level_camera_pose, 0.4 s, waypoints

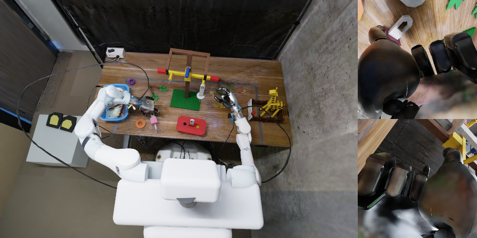R 240 1049 582, -96 -10 28, -28 -1 -96, 42, tips -30 -135 240, -28 -187 242, -7 -144 142, 13 -145 137, 32 -150 128. L -201 1187 509, 0 100 -1, 95 0 33, 67, tips -41 131 234, -42 211 235, -12 152 144, 5 158 133, 24 163 123. Camera 1254, 0 93 36, 100 0 0
R560762395404490528472499404042t500500500i500500500m500500500r500500500l500500500 L450797377500600499595500533067t500500500i500500500m500500500r500500500l500500500

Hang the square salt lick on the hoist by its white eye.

R560762395404490528472499404044i500501500 L453794367501600500596499528070
